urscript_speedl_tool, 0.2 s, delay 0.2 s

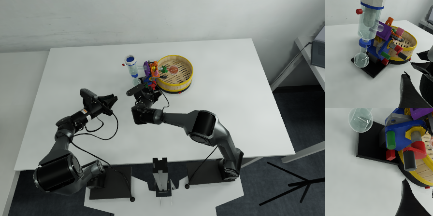R -69 791 488, 14 61 78, 83 -50 25, 29. L -230 719 427, 64 27 72, 77 -22 -59, 15. Camera 924, -1 89 46, 100 1 0

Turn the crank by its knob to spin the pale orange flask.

speedl(in_tool([0.001, 0.001, -0.001, 0.00, 0.00, 0.00]), a=5) # right
rq_move(178) # right
speedl(in_tool([0.000, 0.000, 0.000, 0.00, 0.00, 0.00]), a=5) # left
rq_move(214) # left
